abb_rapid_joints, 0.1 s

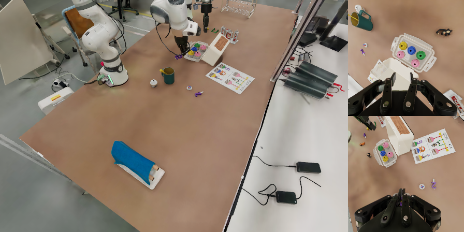R joints 5 -12 12 -140 27 128 -63, 429 -323 229, -3 31 -95, 89 -43 -17, 7. L joints -22 9 -28 -130 6 156 99, 405 61 186, 18 -26 -95, -44 84 -31, 46. Camera 861 -1148 858, -32 50 -81, 86 50 -3
T_ROB_R: MoveAbsJ [5.1,-12.0,11.6,-139.8,26.8,127.7,-62.8], vmax, fine, tool0;
T_ROB_R: g_MoveTo 7.1;
T_ROB_L: MoveAbsJ [-21.7,9.2,-28.1,-130.1,5.9,156.1,99.5], vmax, fine, tool0;
T_ROB_L: g_MoveTo 46.5;

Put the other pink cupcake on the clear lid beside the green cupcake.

T_ROB_R: MoveAbsJ [4.6,-11.9,13.1,-136.0,24.9,123.0,-51.0], vmax, fine, tool0;
T_ROB_R: g_MoveTo 0.0;
T_ROB_L: MoveAbsJ [-20.1,-0.2,-30.0,-135.3,-3.9,158.3,106.0], vmax, fine, tool0;
T_ROB_L: g_MoveTo 30.2;
